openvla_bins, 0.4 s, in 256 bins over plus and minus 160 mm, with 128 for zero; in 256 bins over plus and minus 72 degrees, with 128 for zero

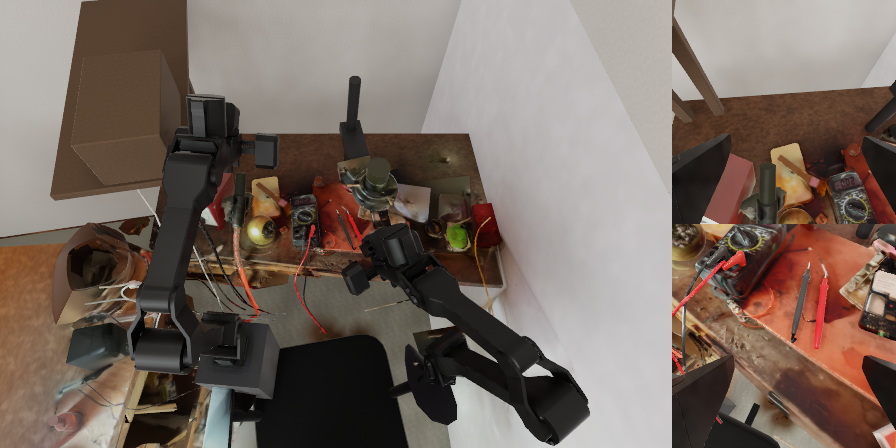R 73 68 935, -40 -19 90, 83 -48 27, 86. L -195 -167 820, 6 -39 92, 100 9 -2, 86. Camera 949, 2 -47 -88

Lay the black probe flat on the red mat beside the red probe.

done
